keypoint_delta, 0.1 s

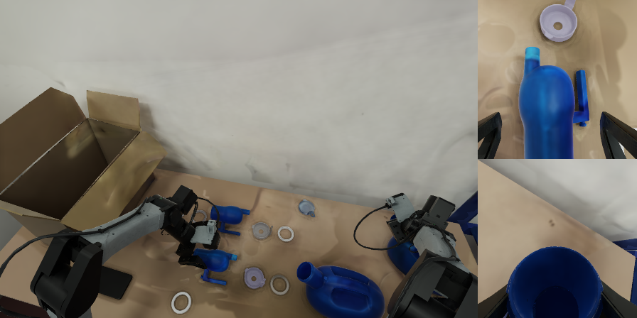R 528 747 415, 28 76 59, 88 -44 15, 53. L -99 773 332, 57 80 -19, -23 -7 -97, 86. Camera 864, 0 73 69, 100 0 0

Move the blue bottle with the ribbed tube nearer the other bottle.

R497475500534482505462518494 L500484482484511505476515496
